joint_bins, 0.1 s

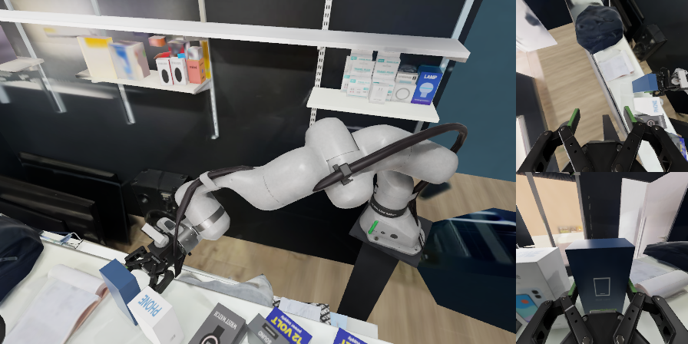R joints 77 63 -36 -85 149 112 -133, 452 263 108, 1 100 -8, 100 -1 0, 89. L joints 5 -63 7 -159 0 127 11, 354 533 394, 51 -2 -86, 1 -100 2, 91. Camera -55 363 814, 47 -62 -63, -80 -60 0

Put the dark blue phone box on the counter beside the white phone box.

128 128 129 128 128 128 128 137 128 128 128 128 128 128 128 254
